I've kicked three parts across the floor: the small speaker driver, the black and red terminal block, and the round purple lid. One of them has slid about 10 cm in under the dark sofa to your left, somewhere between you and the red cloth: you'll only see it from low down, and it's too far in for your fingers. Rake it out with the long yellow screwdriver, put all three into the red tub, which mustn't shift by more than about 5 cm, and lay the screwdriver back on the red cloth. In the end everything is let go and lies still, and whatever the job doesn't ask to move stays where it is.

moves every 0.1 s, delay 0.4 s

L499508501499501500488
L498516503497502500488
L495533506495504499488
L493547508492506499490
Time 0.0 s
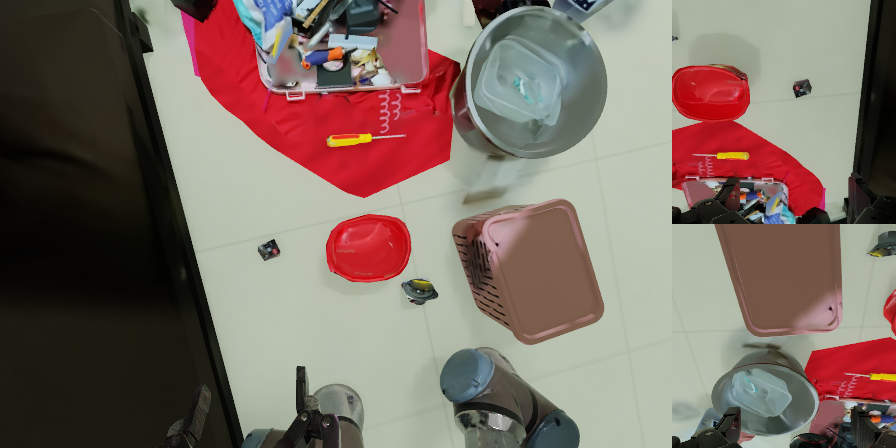C595 R611562238495587549401503483087 L482565214494589546401501486088

L491566511489509499494
L489580513487511499500
L487591515485512500500
L486598516484513500500
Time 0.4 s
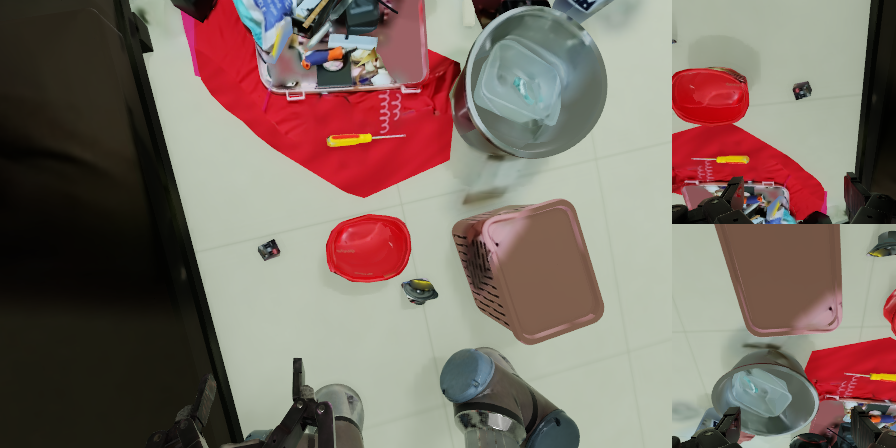C595 R611562238495587549401503483087 L481568214495589544401501488079

L485601516483514500500
L485603516483514501500
L485604516482514501500
L485605516482514502500
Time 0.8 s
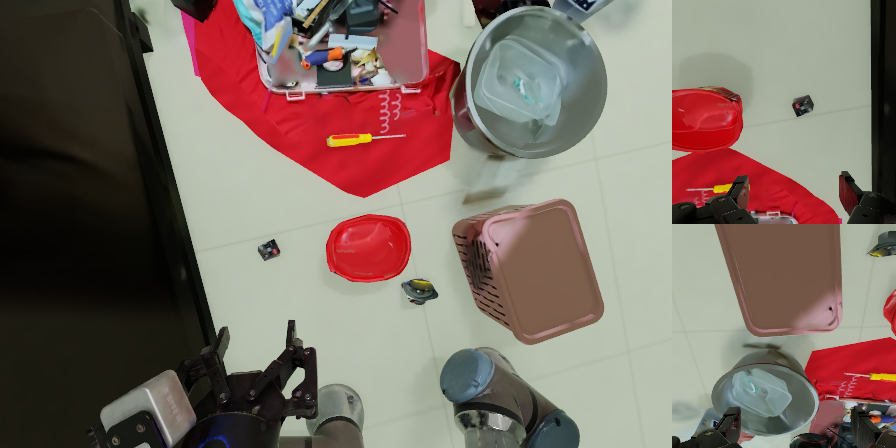C595 R611562238495587549401503483087 L479586218499594535400500496076

L485602516483514502500
L485600515484513502500
L487588513486512502500
L488577511487510502500
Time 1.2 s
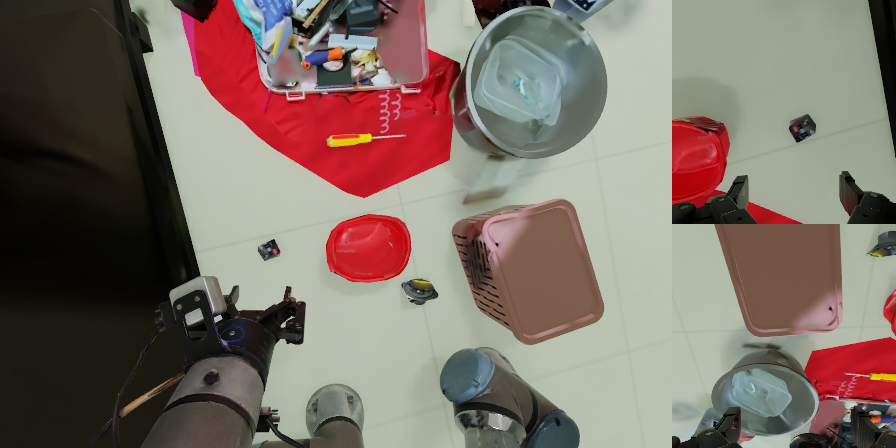C595 R611562238495587549401503483087 L476610222502598521400500507076

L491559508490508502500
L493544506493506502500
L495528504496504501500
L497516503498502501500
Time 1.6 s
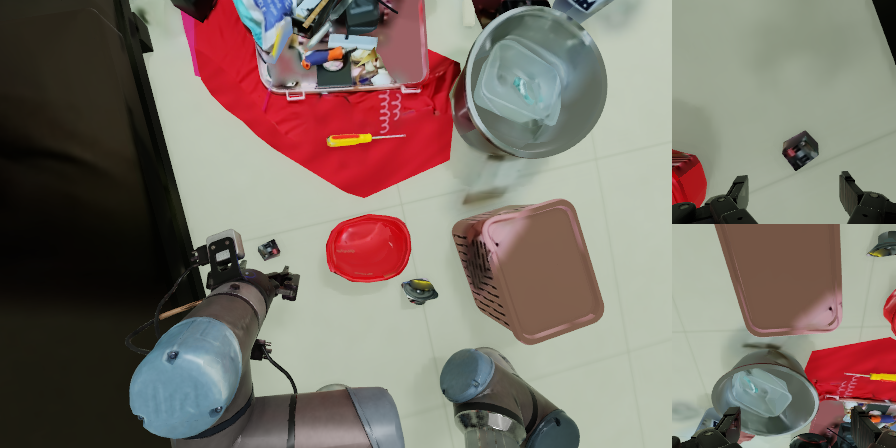C595 R611562238495587549401503483087 L472634226502600508402500518076

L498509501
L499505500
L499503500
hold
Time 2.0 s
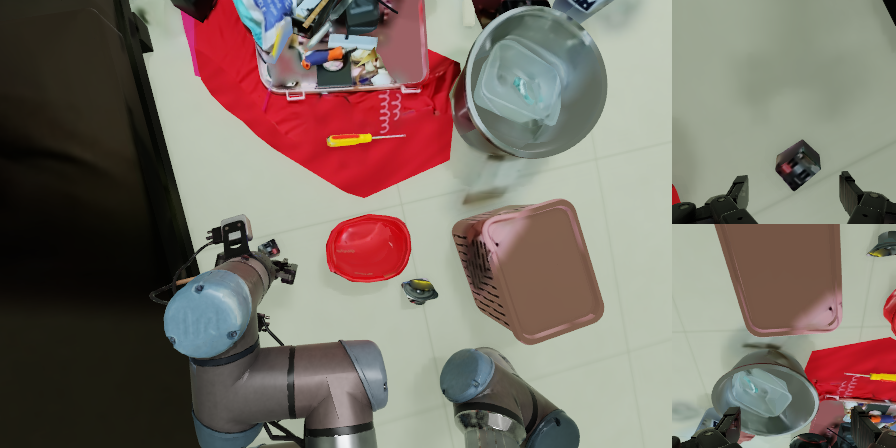C595 R611562238495587549401503483087 L470646228500600501403500524076

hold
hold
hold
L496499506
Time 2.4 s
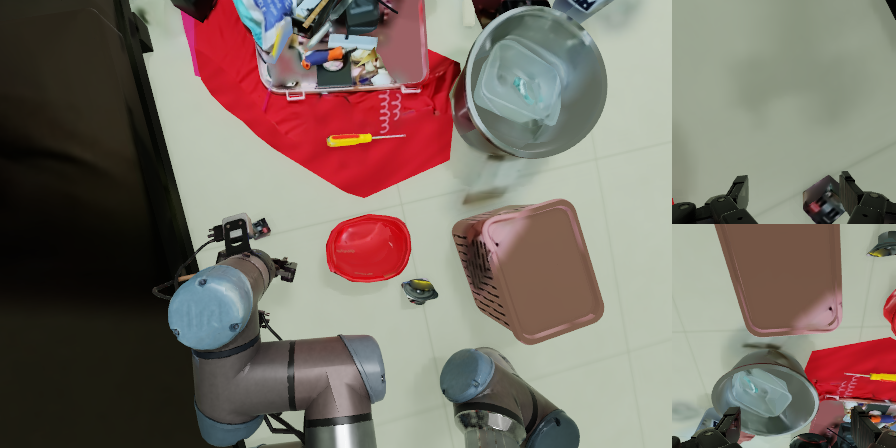C595 R611562238495587549401503483087 L470647228500600500403500524076

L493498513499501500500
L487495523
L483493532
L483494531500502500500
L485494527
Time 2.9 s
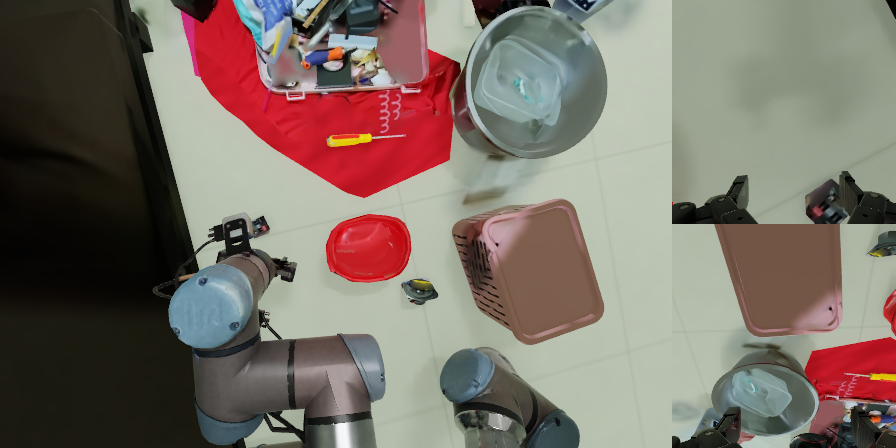C595 R611562238495587549401503483087 L470647228500600500403500524076

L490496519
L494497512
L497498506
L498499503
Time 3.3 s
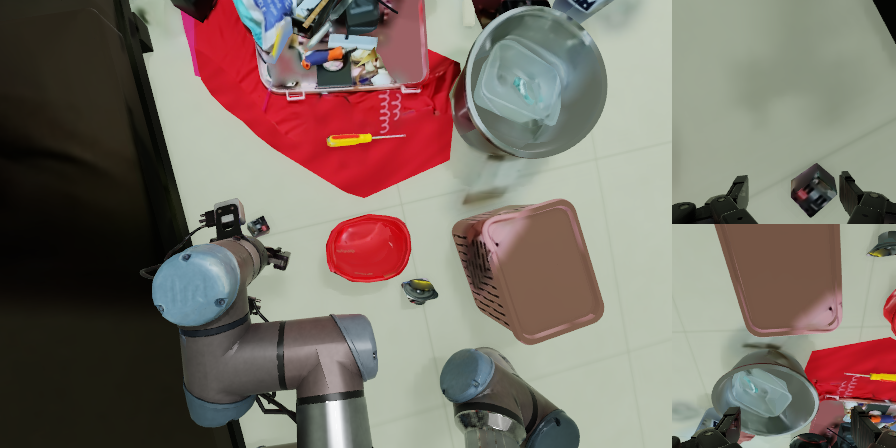C595 R611562238495587549401503483087 L466646234500600500403500525076

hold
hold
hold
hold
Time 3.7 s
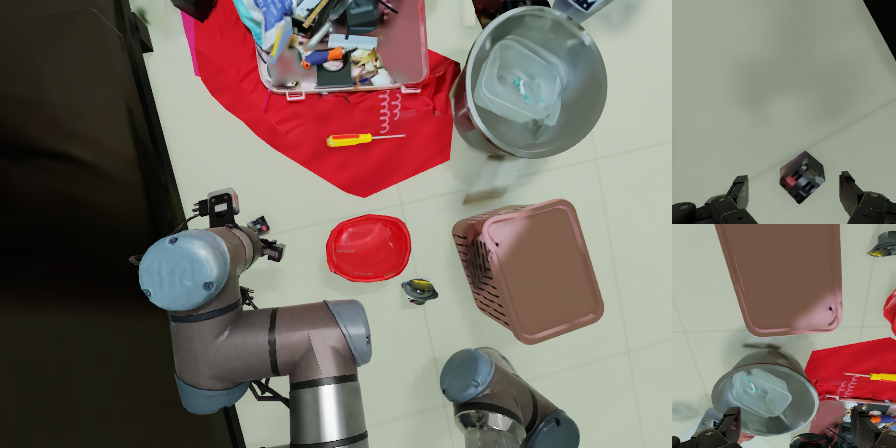C595 R611562238495587549401503483087 L464646238500600500404500526076

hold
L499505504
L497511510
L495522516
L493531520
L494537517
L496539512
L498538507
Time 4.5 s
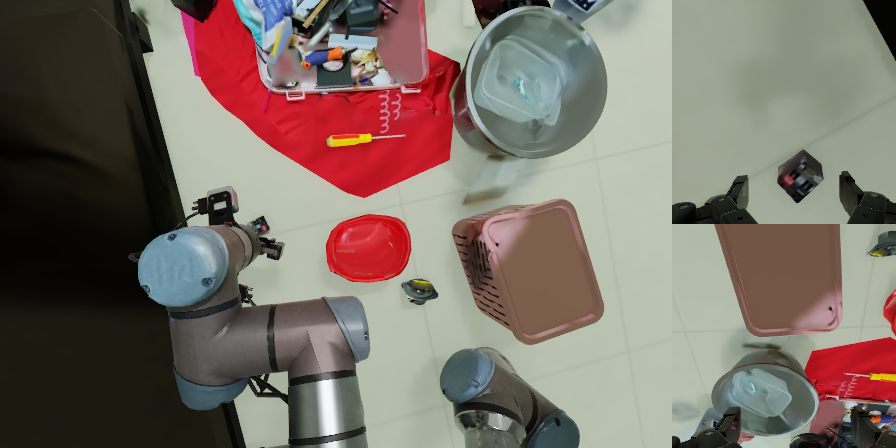C595 R611562238495587549401503483087 L464647239500600500404500526076

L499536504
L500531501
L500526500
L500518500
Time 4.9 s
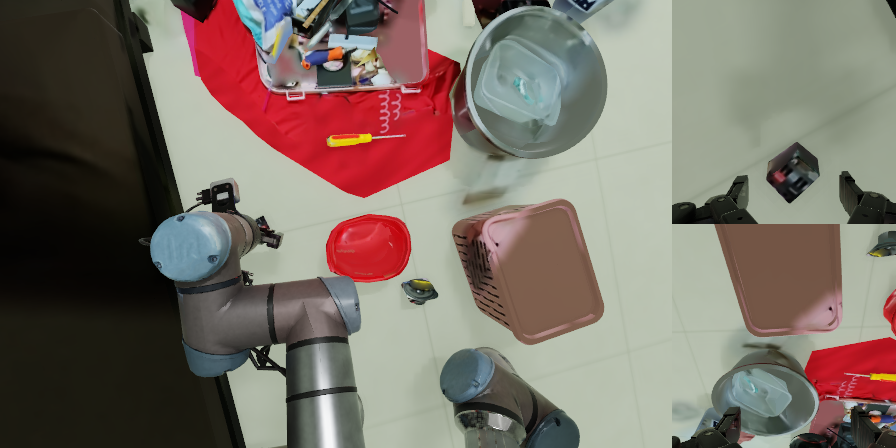C595 R611562238495587549401503483087 L463654243500600500404500526076

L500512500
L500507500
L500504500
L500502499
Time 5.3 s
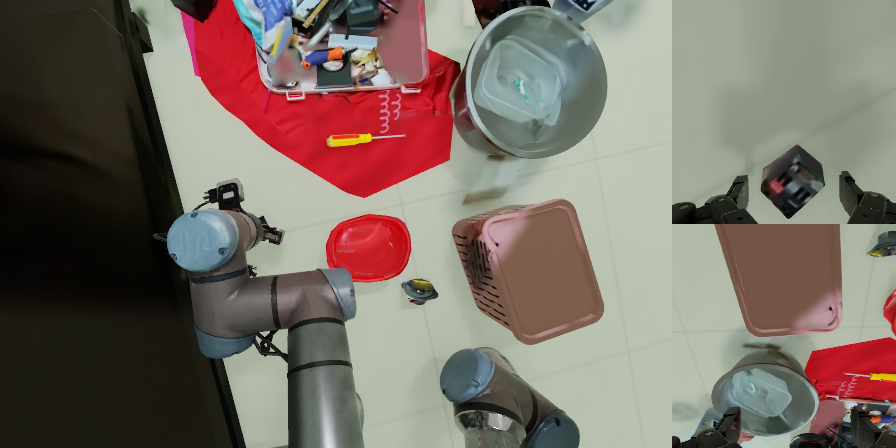C595 R611562238495587549401503483087 L462662244500600500404500526076

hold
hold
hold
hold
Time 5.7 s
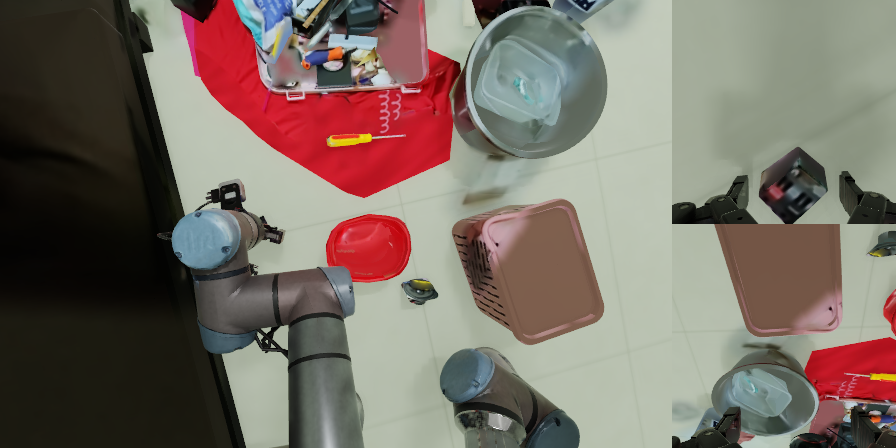C595 R611562238495587549401503483087 L462664244500600500404500526076

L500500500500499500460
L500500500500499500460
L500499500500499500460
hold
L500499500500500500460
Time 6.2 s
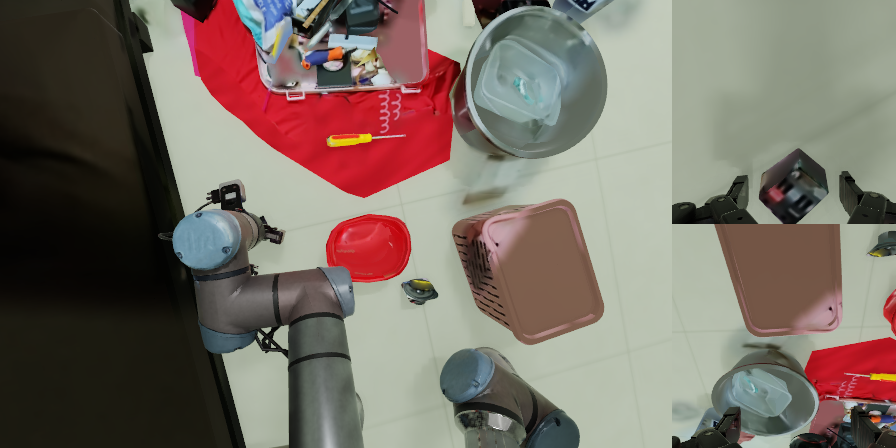C595 R611562238495587549401503483087 L462665244500600500404500526076

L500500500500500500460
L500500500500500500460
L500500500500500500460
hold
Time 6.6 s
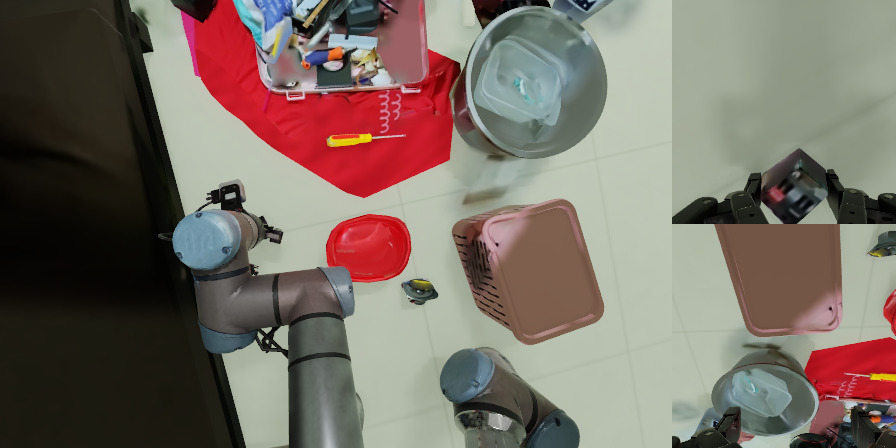C595 R611562238495587549401503483087 L462665244500600500403500526055

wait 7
L501490500
L501481500
L510464499500499500490
L519449498500498500490
L541441494500495500490
L560437491500492500490
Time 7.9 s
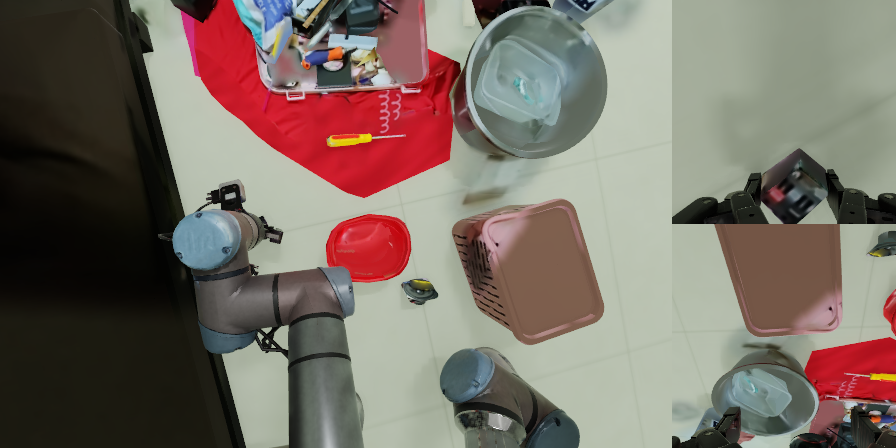C595 R611562238495587549401503483087 L462664243500600500403500526055

L578438487500490500490
L590441485500489500490
L599451482500488500490
L604458480500487500490
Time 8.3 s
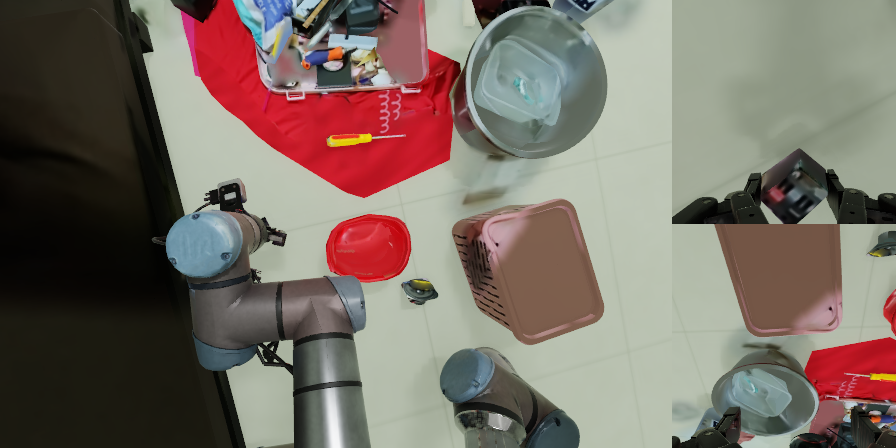C595 R611562238495587549401503483087 L467654243500600499403500524055

L607470480500487500490
L607480479500487500490
L598488481500488500490
L588494482500489500490
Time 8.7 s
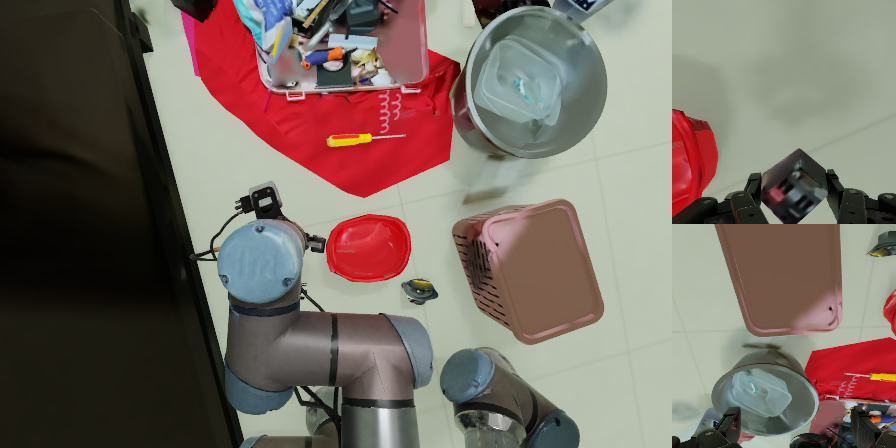C595 R611562238495587549401503483087 L487640240500600499401500515055

L568497486500492500490
L551498489500494500490
L533499493500496500490
L520499496
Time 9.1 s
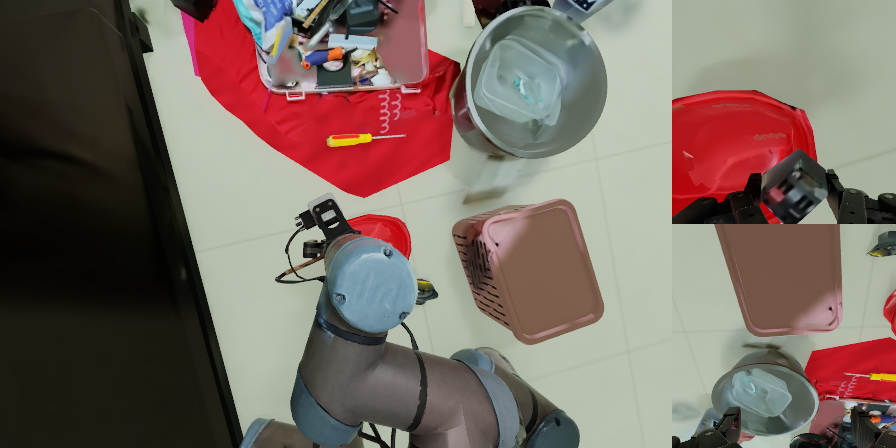C595 R611562238495587549401503483087 L512634235500600500400500505055

L511499498
L506500499
L503500499
hold
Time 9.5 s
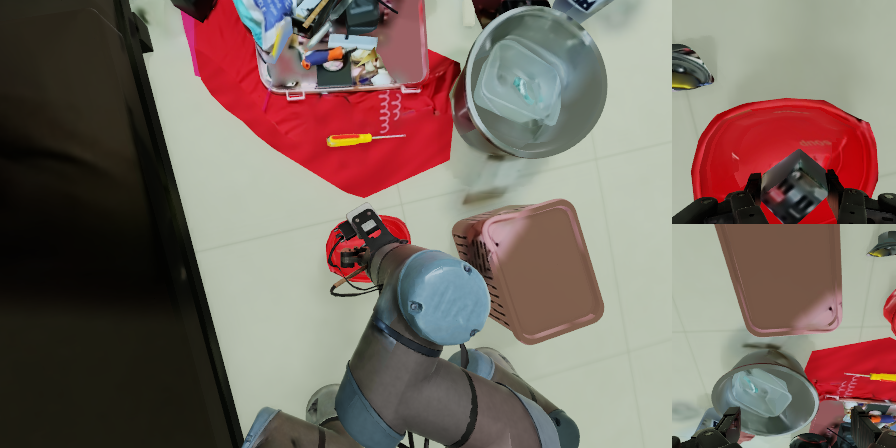C595 R611562238495587549401503483087 L526634233500600500400500499055

hold
hold
hold
L498506504
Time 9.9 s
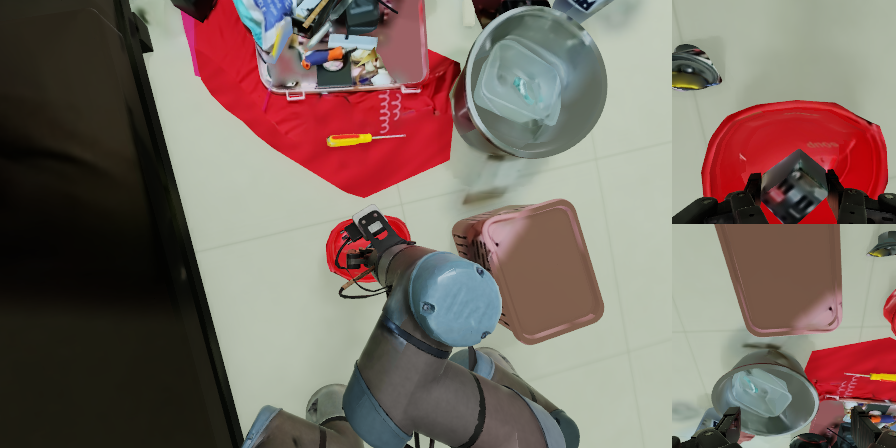C595 R611562238495587549401503483087 L528634232500600499400500498055

L497512507
L497527508
L497540506
L498549504
L498555502
L498551501
L498545501
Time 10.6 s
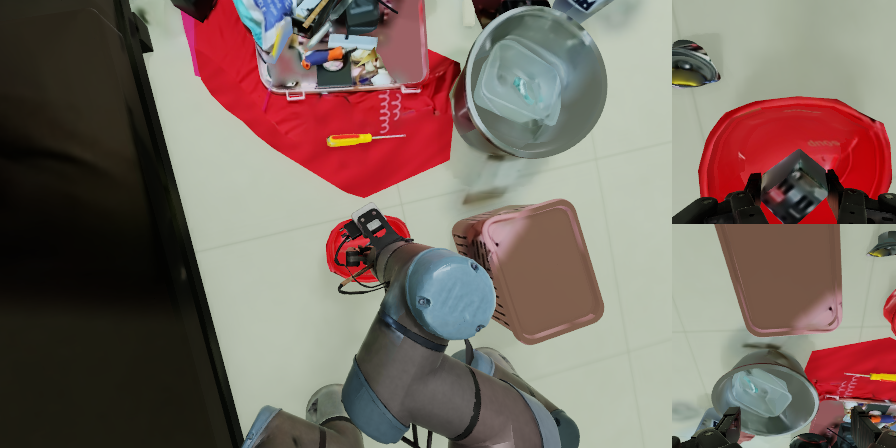C595 R611562238495587549401503483087 L528636233500600500400500498055

L499536500
L499529500
L499520500
L499512500
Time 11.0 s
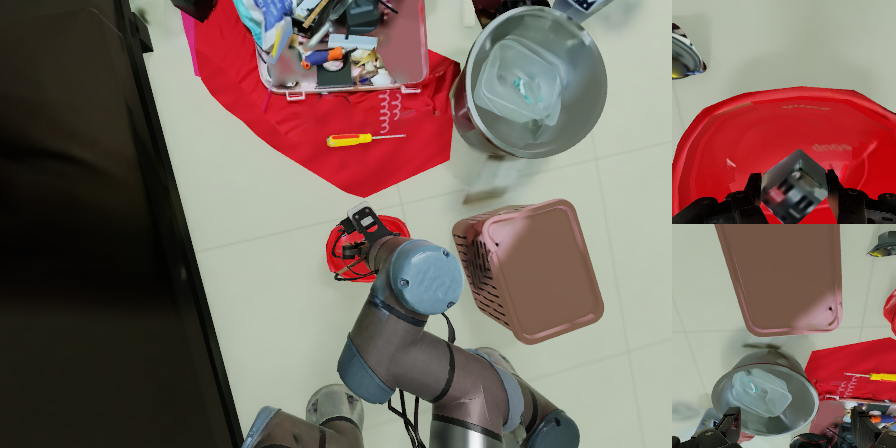C595 R611562238495587549401503483087 L527648234500600500400500498055

L499507500
L499504500
L499502500
hold
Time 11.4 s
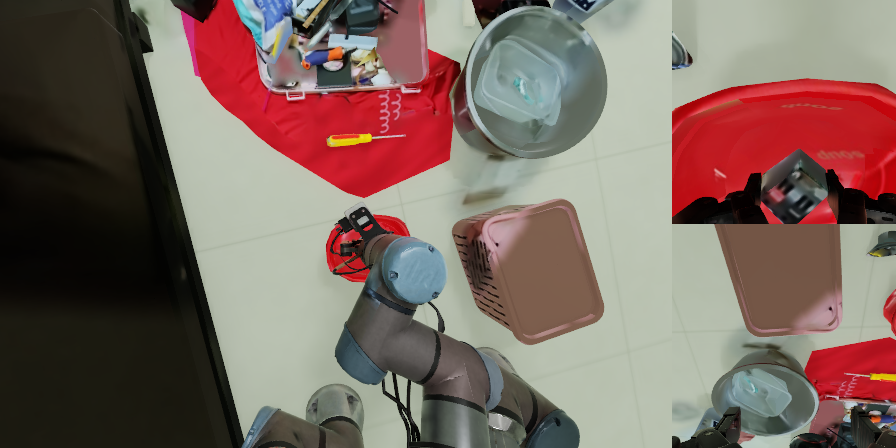C595 R611562238495587549401503483087 L527656234500600500400500498055

hold
hold
L499500500500500500514
L500500500500500500511
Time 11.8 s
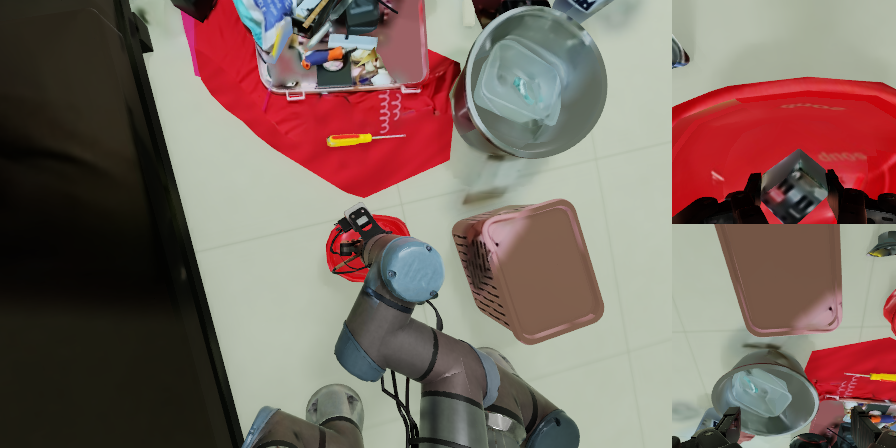C595 R611562238495587549401503483087 L527657234500600500400500498055

L500500500500500500511
L500499500500500500511
L500490500500500500511
L500480500
L500460502501501500500
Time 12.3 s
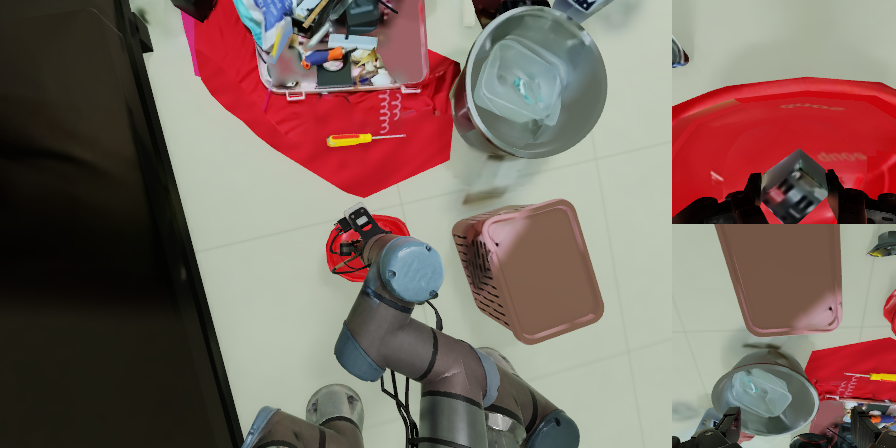C595 R611562238495587549401503483087 L527657234500600500400500498055

L500442503
L495438518507512499500
L490439532512521499500
L486455546517531497500
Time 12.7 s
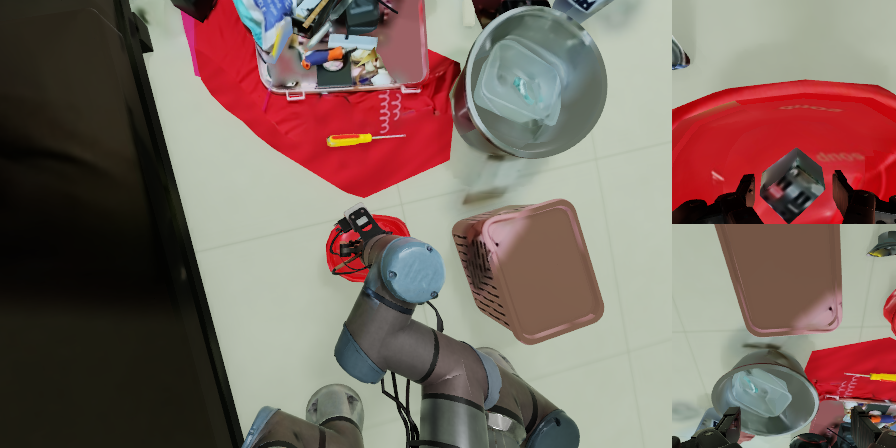C595 R611562238495587549401503483087 L527655234500600499400500498066

L483470556521538496500
L482482563523541494500
L481490566523543492500
L481495567523544490500
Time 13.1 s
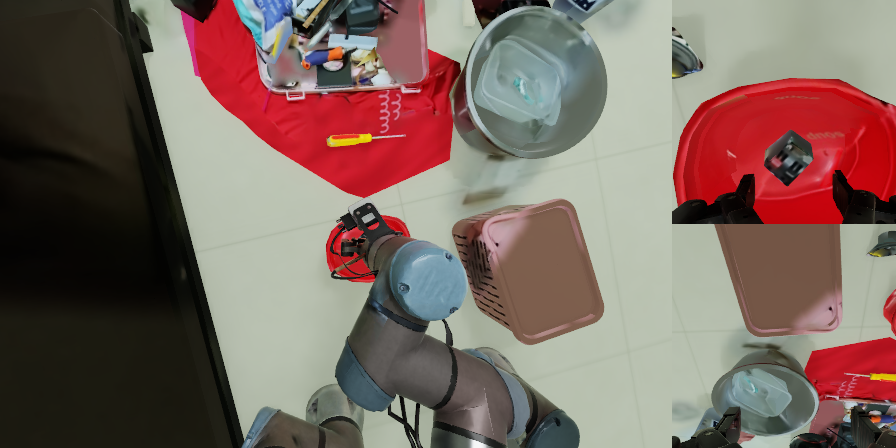C595 R611562238495587549401503483087 L526642237501600504400500506066

L481497568522545488500
L481501568521545486500
L481505567520545485500
L480511567519545482500
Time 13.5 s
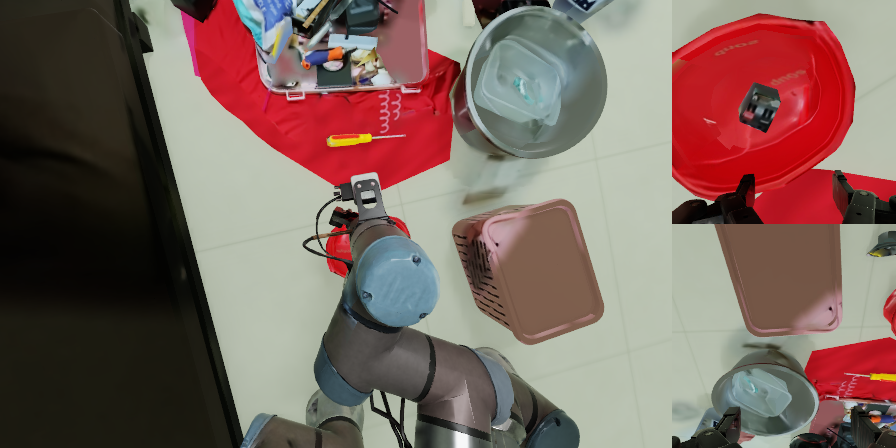C595 R611562238495587549401503483087 L522636252510598520408502538066

L480516566517545481500
L480520565515544479500
L480523564513543478500
L482523557510539480500
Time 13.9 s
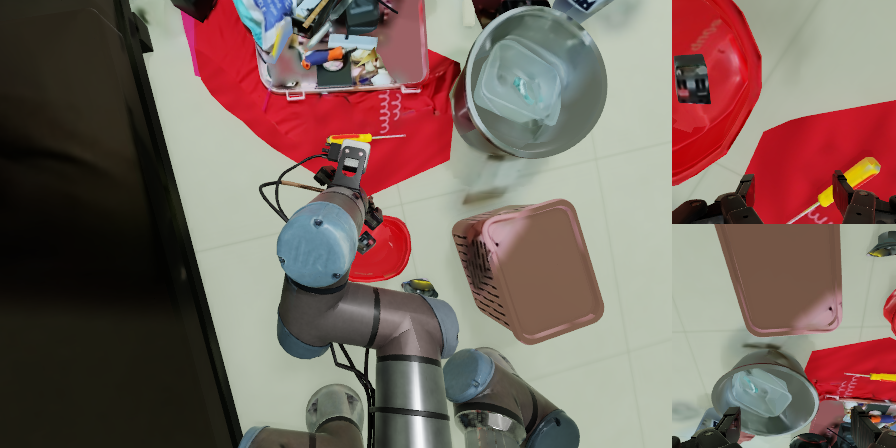C595 R611562238495587549401503483087 L518637268530591528429502570066

L484521551508535481500
L487517539506527485500
L490513530504520488500
L493508519502512492500
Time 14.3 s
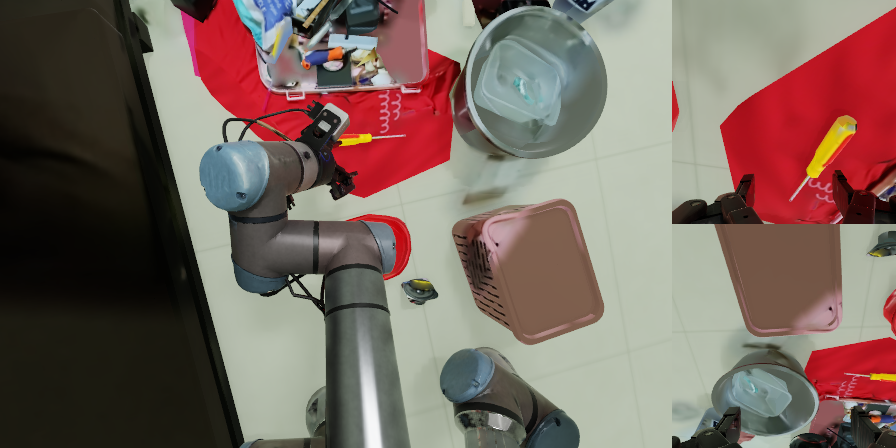C595 R611562238495587549401503483087 L514641283555581522460502592066

L496505511501507495500
L498502506500504498500
L499501503
L499500502
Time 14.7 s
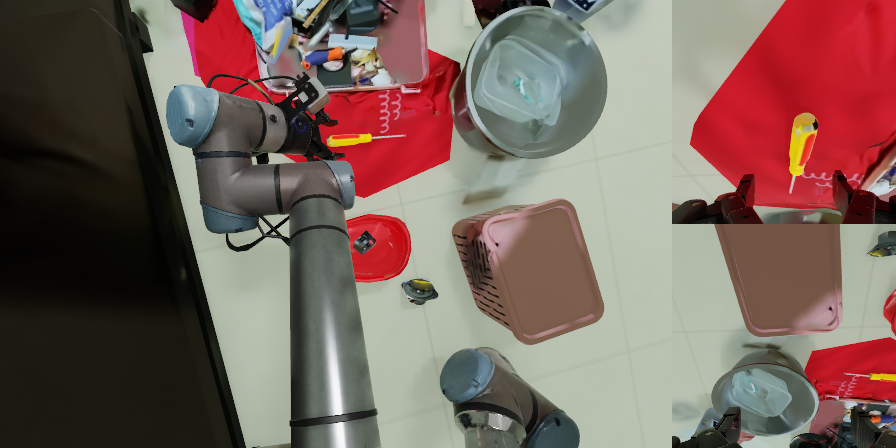C595 R611562238495587549401503483087 L511646293569572511484500599066

hold
hold
hold
hold
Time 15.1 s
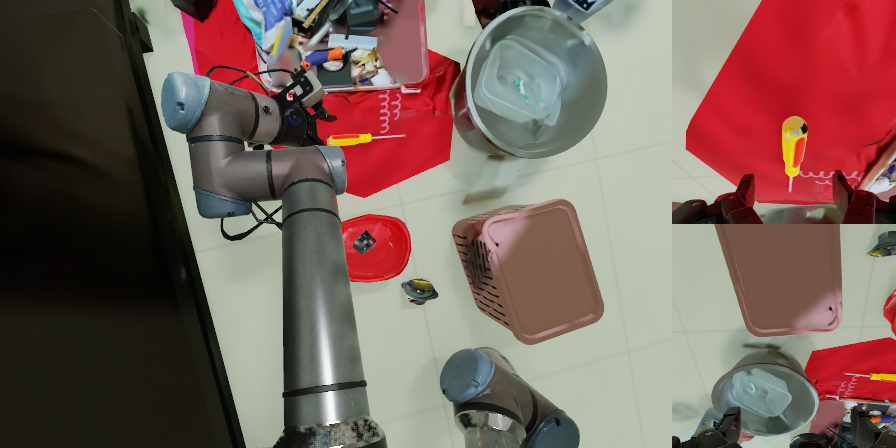C595 R611562238495587549401503483087 L510647295571569508488500599066

hold
L503507501500499500489
L505513502500499500489
L507523503501499500489
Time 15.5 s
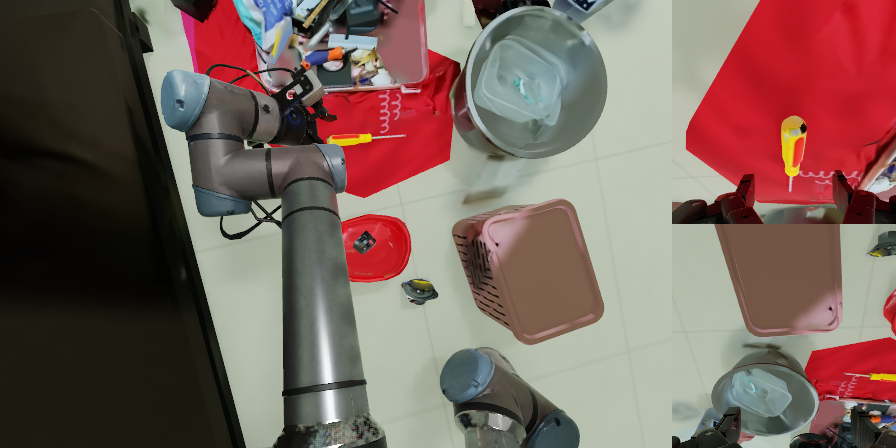C595 R611562238495587549401503483087 L510647296571569508489500599066

L509532502
L507534502500500500494
L505534501
L504529500
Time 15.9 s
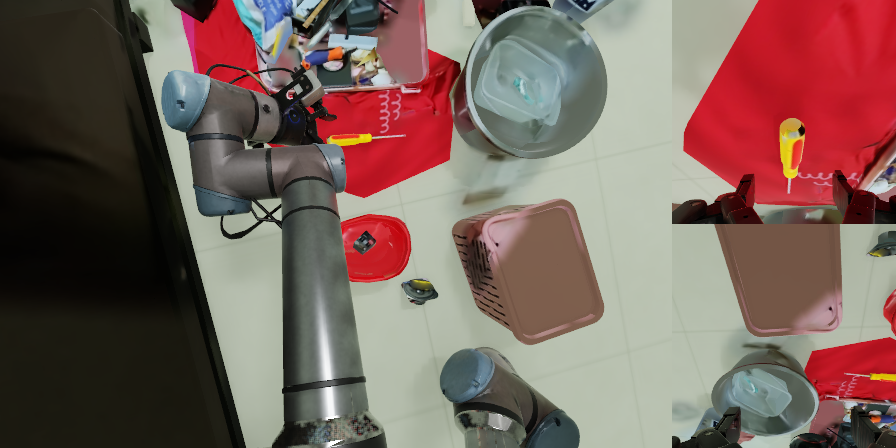C595 R611562238495587549401503483087 L510648296571570508488500599064

L503524499
L502517499
L502511499
L501506499
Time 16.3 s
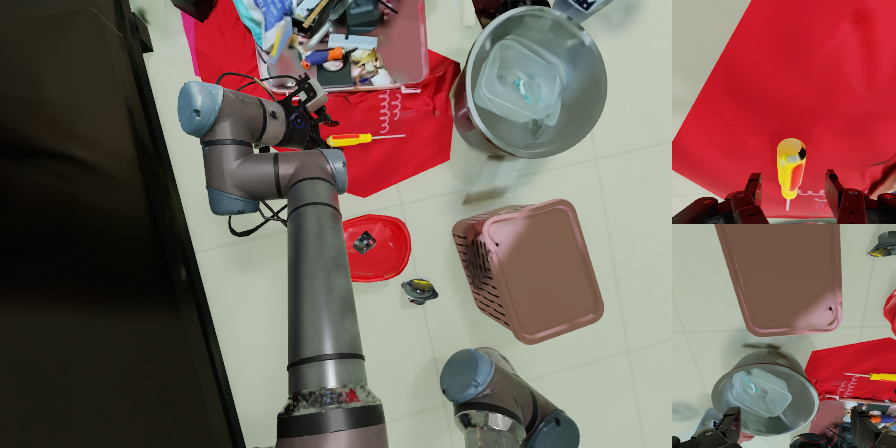C595 R611562238495587549401503483087 L511655297571570509488500599055

L501503499
L501502499
hold
hold
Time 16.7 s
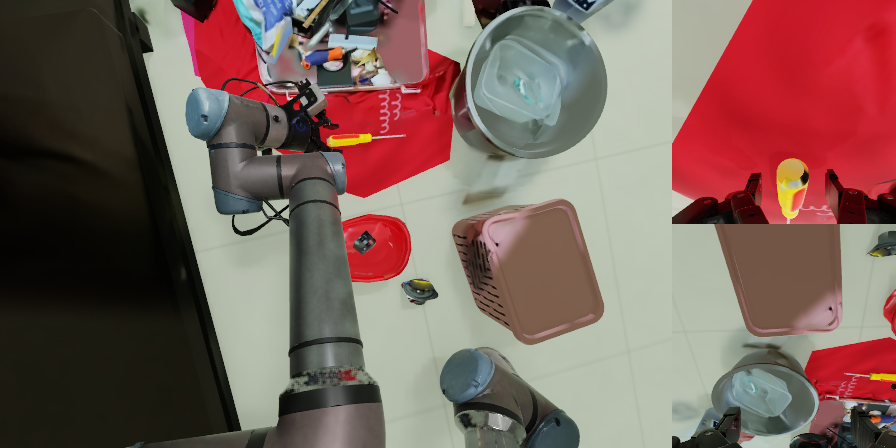C595 R611562238495587549401503483087 L512660297571570508488500599055

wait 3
L501500500500500500460
L501499500500500500460
L500499500500500500460
hold
L500499501500500500460
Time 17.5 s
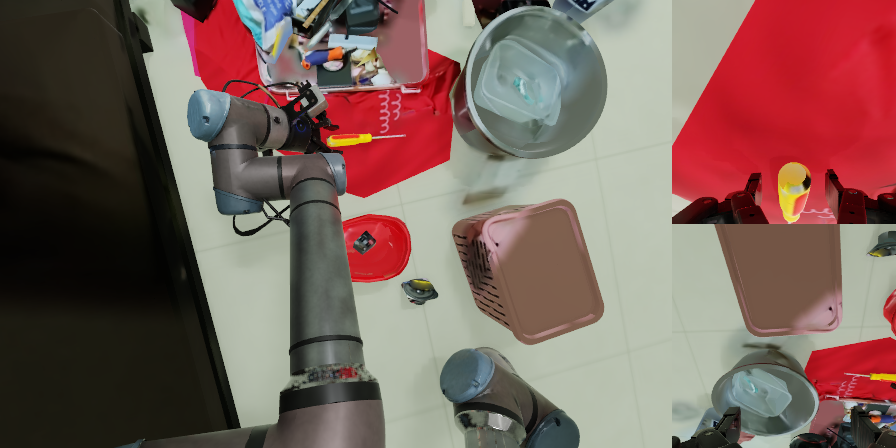C595 R611562238495587549401503483087 L512661296571570508488500599055

L500499501500500500469
L500499501500500500474
L500499501500500500474
L500499501500500500474
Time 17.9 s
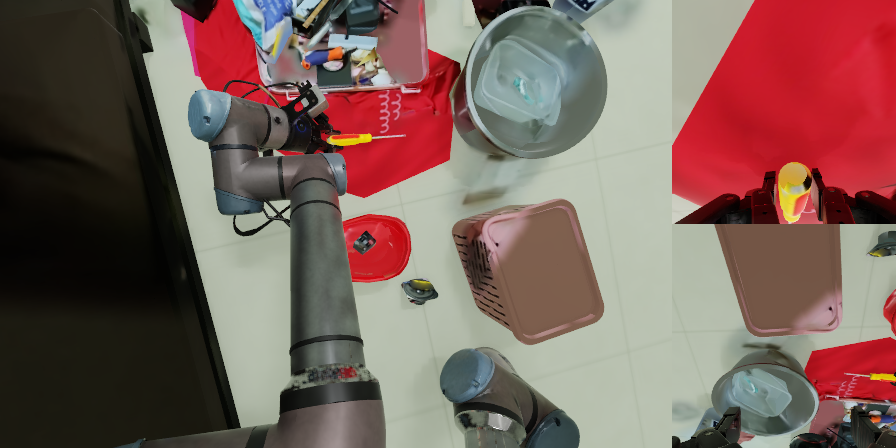C595 R611562238495587549401503483087 L512661296571570508488500599029

hold
hold
hold
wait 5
L499492499
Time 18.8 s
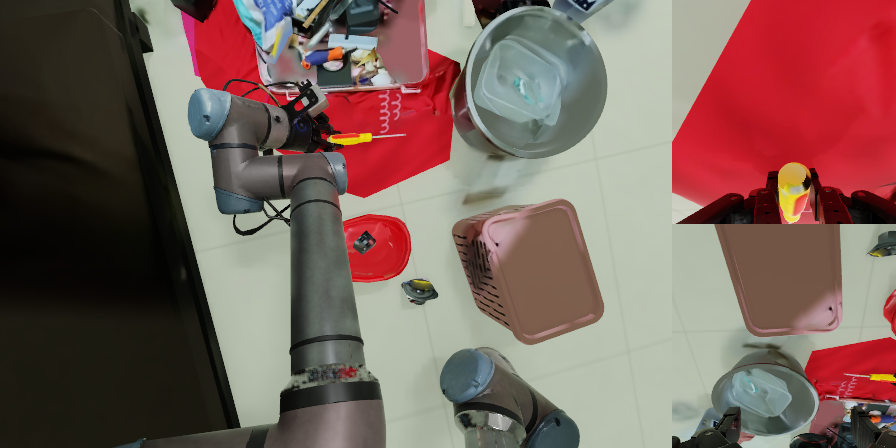C595 R611562238495587549401503483087 L512660297571570508488500599026

L499483499
L499464499
L499447500
L496432495501492499490
L494421490501484498490
L490434482501473497490
L486451475502464496490
L484469470502458496490
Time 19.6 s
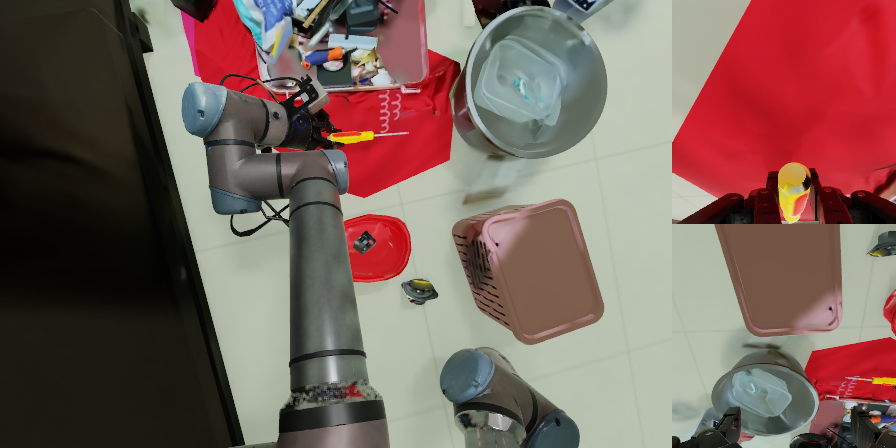C595 R611562238495587549401503483087 L512654296571570508488501599026

L482482467503454495490
L481489466503453495490
L480493465504452495490
L481494465504452495490
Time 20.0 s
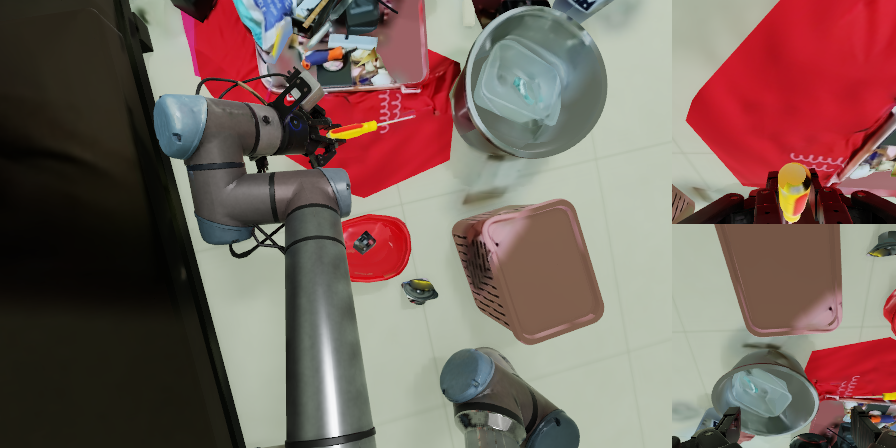C595 R611562238495587549401503483087 L510638293570568522469500595026

L480495464505451496490
L480495464505451496490
L479495464506451496490
L479495464506451497490
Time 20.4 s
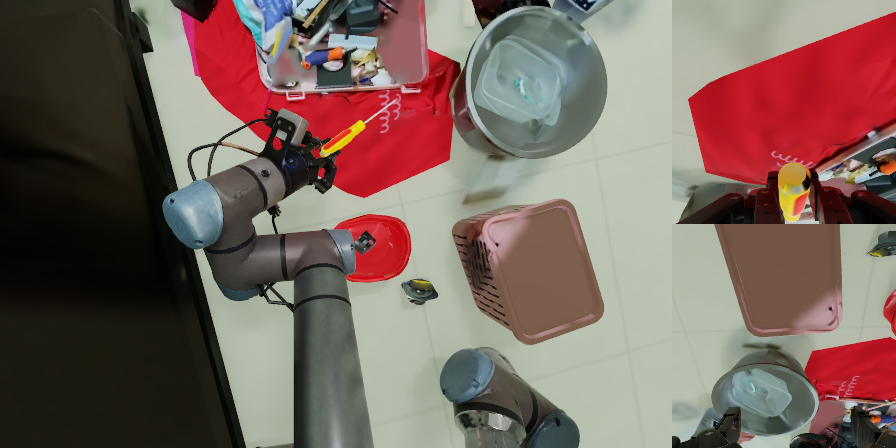C595 R611562238495587549401503483087 L506636285558566549436500576026

L478494463506451497490
L478494463507451498490
L478494462507451499490
L477495462507451500490
